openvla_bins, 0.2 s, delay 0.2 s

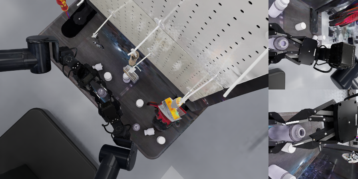R -131 17 1321, -41 -73 55, 89 -45 6, 32. L -134 7 1269, 55 63 55, -71 70 -9, 32. Camera 1401, 1 -11 -99

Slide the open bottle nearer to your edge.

129 128 128 128 129 129 138 128 128 128 128 128 128 0
